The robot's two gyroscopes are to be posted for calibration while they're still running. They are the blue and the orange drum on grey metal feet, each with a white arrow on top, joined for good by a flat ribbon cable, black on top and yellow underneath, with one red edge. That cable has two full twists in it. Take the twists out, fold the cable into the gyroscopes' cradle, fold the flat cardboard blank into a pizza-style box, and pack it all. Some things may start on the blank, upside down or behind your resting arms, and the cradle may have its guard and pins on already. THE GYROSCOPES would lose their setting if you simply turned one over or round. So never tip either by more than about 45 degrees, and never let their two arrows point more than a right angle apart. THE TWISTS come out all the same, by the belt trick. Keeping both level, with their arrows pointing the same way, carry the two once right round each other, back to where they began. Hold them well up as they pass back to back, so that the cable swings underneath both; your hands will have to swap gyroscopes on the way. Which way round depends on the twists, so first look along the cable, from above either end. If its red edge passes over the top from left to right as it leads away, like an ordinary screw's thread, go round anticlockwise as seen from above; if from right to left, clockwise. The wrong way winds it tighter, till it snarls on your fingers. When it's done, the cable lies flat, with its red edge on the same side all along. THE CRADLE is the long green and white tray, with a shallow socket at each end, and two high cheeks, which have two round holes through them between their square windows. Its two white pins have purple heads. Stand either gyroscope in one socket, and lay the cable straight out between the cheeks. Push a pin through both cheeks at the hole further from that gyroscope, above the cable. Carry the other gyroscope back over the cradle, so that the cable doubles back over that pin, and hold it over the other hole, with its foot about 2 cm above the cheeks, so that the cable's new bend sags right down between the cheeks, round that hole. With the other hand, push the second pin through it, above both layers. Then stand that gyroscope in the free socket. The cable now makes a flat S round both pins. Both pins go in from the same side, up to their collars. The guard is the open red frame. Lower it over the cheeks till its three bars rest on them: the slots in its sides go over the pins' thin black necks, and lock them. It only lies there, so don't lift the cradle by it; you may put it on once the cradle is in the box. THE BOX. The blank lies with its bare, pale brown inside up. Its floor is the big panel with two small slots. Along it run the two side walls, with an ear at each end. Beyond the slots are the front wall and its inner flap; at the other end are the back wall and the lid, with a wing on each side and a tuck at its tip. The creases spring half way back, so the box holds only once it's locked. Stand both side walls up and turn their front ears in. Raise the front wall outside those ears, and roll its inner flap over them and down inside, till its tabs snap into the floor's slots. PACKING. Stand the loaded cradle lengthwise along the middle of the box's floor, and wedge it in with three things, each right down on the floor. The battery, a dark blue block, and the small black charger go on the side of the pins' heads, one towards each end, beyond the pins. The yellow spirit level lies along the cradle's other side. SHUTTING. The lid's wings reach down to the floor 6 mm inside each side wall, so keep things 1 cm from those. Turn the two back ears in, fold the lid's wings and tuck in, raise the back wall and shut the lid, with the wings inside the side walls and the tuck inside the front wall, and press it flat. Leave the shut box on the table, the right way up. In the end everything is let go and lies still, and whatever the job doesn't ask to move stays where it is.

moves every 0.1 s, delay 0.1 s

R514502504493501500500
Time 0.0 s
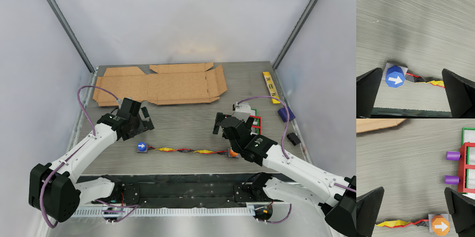C560 R555677343506551586599507489093 L458687344503585552592477531093

R529505508487502501500
R529504508487502501500
R527501508485500501500
R524502507483496502500
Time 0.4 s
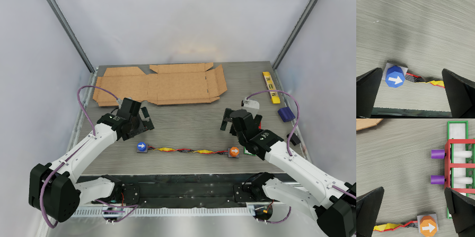C560 R566679345512561578598506480093 L458687344503585552592477531093

R519501507486496502500
R526502507485497502500
R526503506483495502500
R520501507486495502500
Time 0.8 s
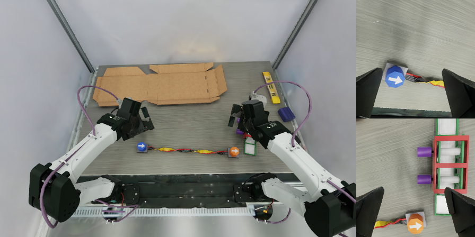C560 R575681348512574566597505477093 L458687344503585552592477531093

R524500508486497501500
R519501505486495502500
R521499507487496502500
R517498506491497501500
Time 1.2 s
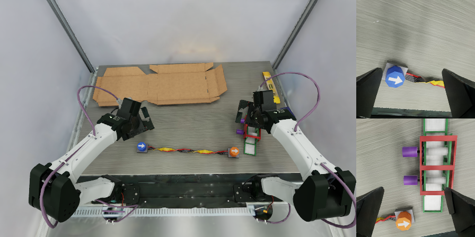C560 R584682350512583554597503474093 L458687344503585552592477531093

R512499503492496501500
R510498503493496501500
R512497505494498501500
R513497505495499501500
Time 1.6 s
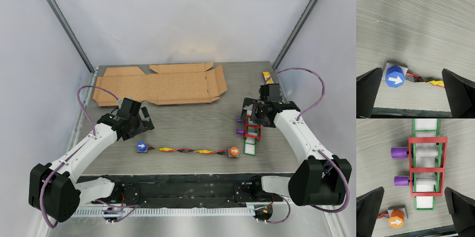C560 R588683351511588546597502475093 L458687344503585552592477531093

R510496504496498501500
R509495504496498500500
R509495505497498500500
R509496505497498500500
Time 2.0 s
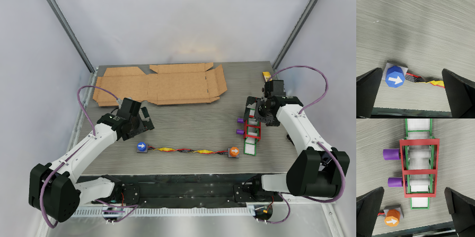C560 R591684352510590542597501474093 L458687344503585552592477531093

R507497504497499501500
R505496503
R502495502
R501495502
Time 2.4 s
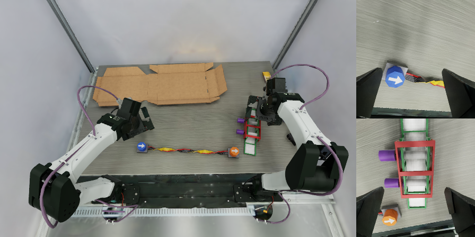C560 R593684352510592539597500474093 L458687344503585552592477531093

R501494503
R501494504
R502494504
R502494504
R501494504
R501494504
R501494504
R501494504
R501494504
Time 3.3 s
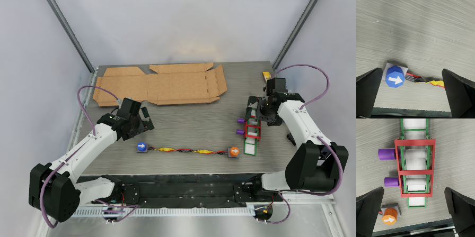C560 R593684352510592538597500474093 L458687344503585552592477531093

R501495504
R501498502
hold
hold
